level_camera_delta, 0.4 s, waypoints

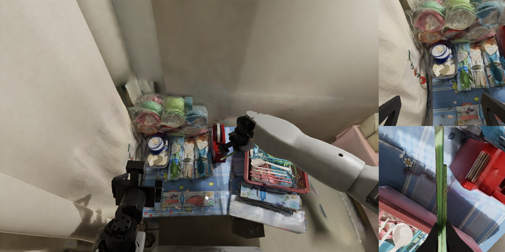R 203 757 384, 0 100 -1, -45 1 89, 8. L -156 560 197, -4 58 82, 99 12 -3, 88. Base. Camera 889, -2 83 56, 100 2 0

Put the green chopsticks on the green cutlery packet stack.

R376498495500447501492 L500500500 B500500500
